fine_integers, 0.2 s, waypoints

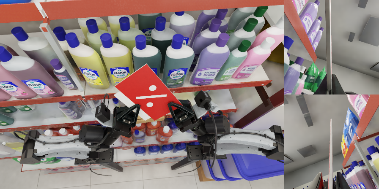R 74 -52 506, 23 64 73, 94 6 -34, 16. L 69 57 503, 31 -59 74, -94 -5 35, 3. Camera -136 41 959, 48 -1 -88, -3 -100 -1
7379,-5216,50624,-7566,-2798,-13151,1629,6878,5696,50302,7764,-2153,14323,294

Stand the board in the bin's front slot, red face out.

7571,-5089,50423,-7677,-2692,-13197,0,6879,5681,50291,7777,-2162,14323,0
